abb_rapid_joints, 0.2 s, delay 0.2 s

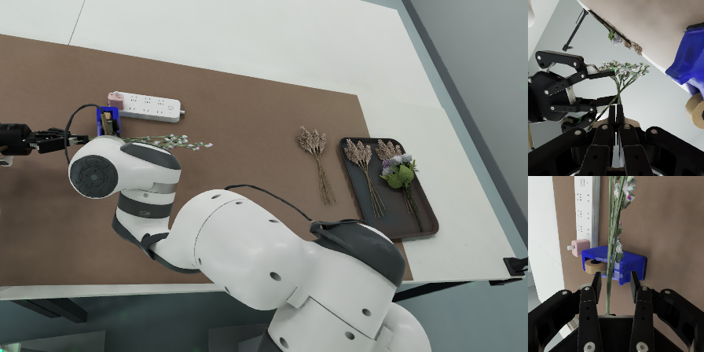R joints 107 31 -58 -113 -25 158 164, 462 142 127, 69 8 -72, -71 -10 -69, 41. L joints 13 14 -7 -140 -87 90 -63, 465 219 128, 13 -99 0, 80 10 -59, 4. Camera -36 -5 851, 49 -27 -82, -8 -96 27
T_ROB_R: MoveAbsJ [107.3,30.8,-57.6,-113.3,-25.0,157.5,164.2], vmax, fine, tool0;
T_ROB_R: g_MoveTo 40.6;
T_ROB_L: MoveAbsJ [12.7,13.9,-7.2,-139.8,-86.7,89.5,-63.1], vmax, fine, tool0;
T_ROB_L: g_MoveTo 4.0;

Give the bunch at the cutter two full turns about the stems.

T_ROB_R: MoveAbsJ [110.7,36.2,-62.3,-112.7,-19.7,159.8,163.5], vmax, fine, tool0;
T_ROB_R: g_MoveTo 40.9;
T_ROB_L: MoveAbsJ [12.4,14.5,-6.8,-139.2,-86.0,88.9,-115.6], vmax, fine, tool0;
T_ROB_L: g_MoveTo 0.0;
